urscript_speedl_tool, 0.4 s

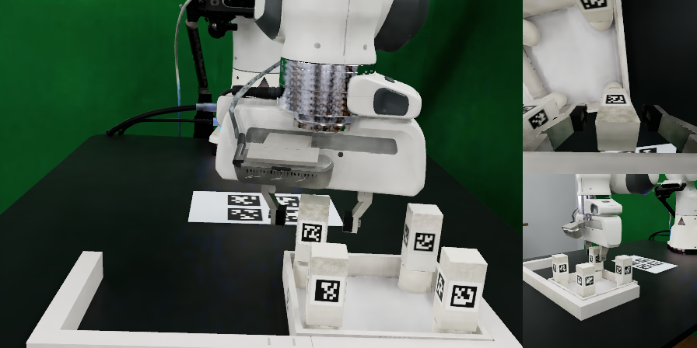R 64 206 560, 0 100 0, -99 0 14, 58. Camera 289, 1 28 96, 100 -5 0

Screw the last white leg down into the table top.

speedl(in_tool([-0.002, 0.001, 0.000, 0.00, 0.00, 0.01]), a=5)
rq_move(169)
